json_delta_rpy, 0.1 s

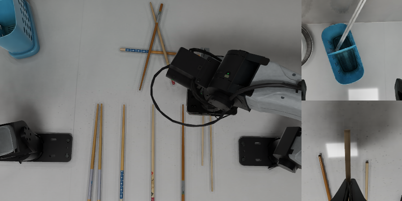R 106 -114 63, -1 0 -100, -4 -100 0, 4. L 278 352 294, 45 -2 -89, -2 -100 1, 98. Camera -2 6 712, 18 1 -98, 2 -100 -1

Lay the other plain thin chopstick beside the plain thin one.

{"right": {"position": {"x": -12.4, "y": -7.7, "z": -0.7}, "rotation": {"roll": 0.0, "pitch": 0.1, "yaw": 0.6}, "grip": 0.00}}
